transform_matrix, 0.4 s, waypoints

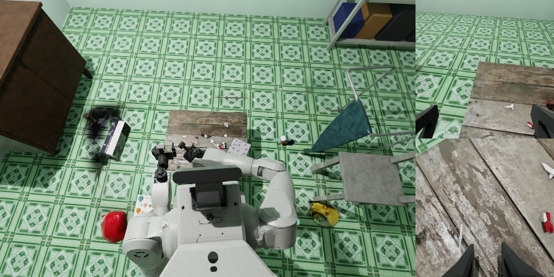R 446 128 70, 34 42 -84, 76 -65 -2, 27. L 454 238 258, 94 -3 -35, -3 -100 0, 89. Camera 60 -3 1391, 34 -1 -94, -8 -100 -1
right matrix: 0.552 0.763 0.337 0.446 0.638 -0.646 0.419 0.128 0.537 -0.016 -0.843 0.070; gripper: 0.027
left matrix: 0.348 -0.028 0.937 0.454 -0.007 -1.000 -0.027 0.238 0.938 0.003 -0.348 0.258; gripper: 0.089

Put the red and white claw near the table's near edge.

right matrix: 0.555 0.758 0.344 0.515 0.633 -0.653 0.417 0.087 0.540 -0.013 -0.841 0.070; gripper: 0.028
left matrix: 0.348 -0.029 0.937 0.454 -0.007 -1.000 -0.028 0.238 0.938 0.003 -0.348 0.258
